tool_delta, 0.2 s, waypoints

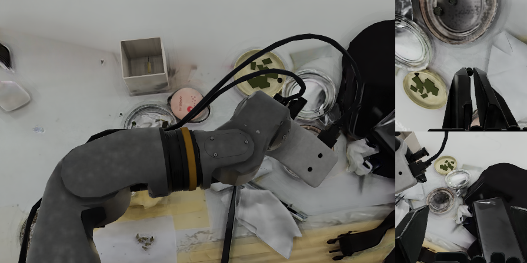R 279 523 107, -43 57 70, 86 3 50, 82. L 100 660 177, 20 96 18, -59 26 -77, 6. Camera 711, 0 96 27, 100 0 0

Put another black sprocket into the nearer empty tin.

R500500500500500500500 L523478514509500486494
